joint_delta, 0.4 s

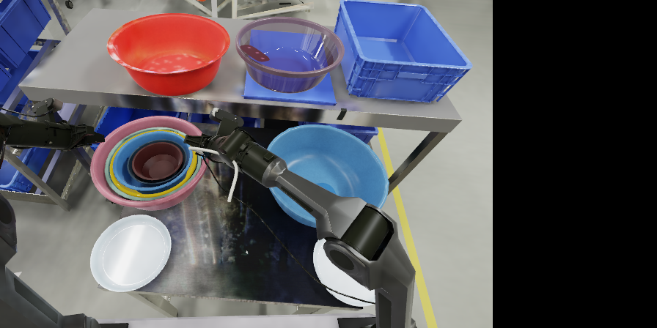R joints 46 120 -109 -19 43 65, 432 73 164, 60 32 -73, 4 91 42, 35. L joints 28 111 -90 -45 62 43, 460 395 161, 55 -39 -74, 8 90 -42, 34. Camera -14 8 701, 60 -4 -80, -1 -100 4

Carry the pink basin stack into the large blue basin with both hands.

R511544516466447548499 L500522560465442572499
